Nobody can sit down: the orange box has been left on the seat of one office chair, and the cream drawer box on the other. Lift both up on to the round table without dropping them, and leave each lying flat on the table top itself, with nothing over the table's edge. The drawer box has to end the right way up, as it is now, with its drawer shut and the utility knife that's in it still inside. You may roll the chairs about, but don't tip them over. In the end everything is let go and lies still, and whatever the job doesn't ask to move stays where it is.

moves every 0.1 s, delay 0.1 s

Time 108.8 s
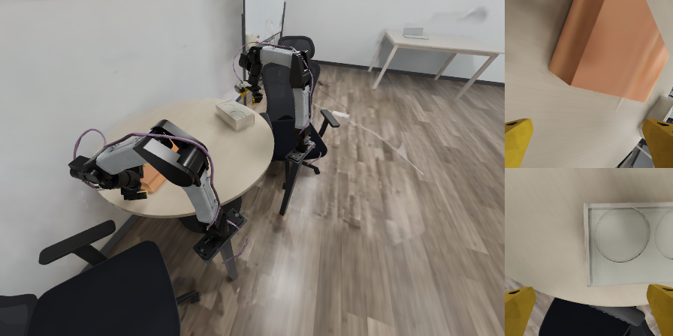C548 R498624492480597491438494579094 L396636363490577563487436576093

hold
hold
hold
hold
hold
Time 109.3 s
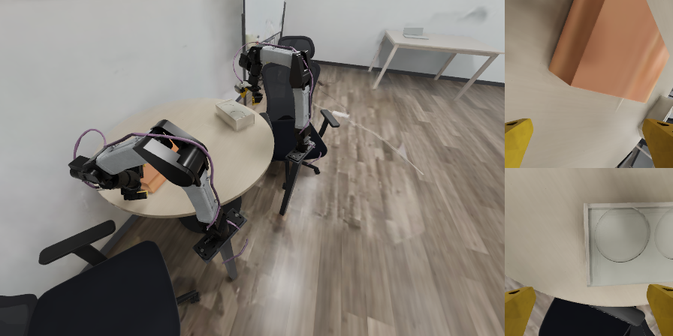C548 R498624492480597491438494579094 L396636363490577563487436576093

hold
hold
hold
hold
hold
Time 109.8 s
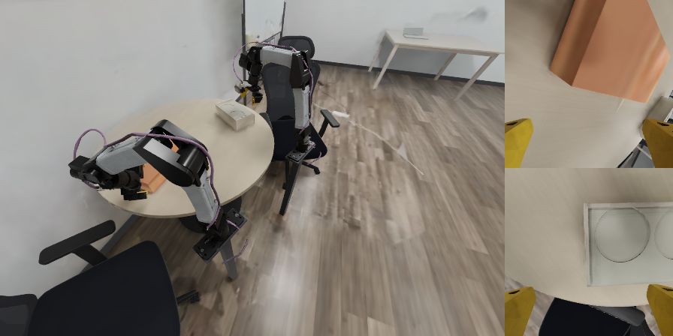C548 R498624492480597491438494579094 L396636363490577562487437576093

done
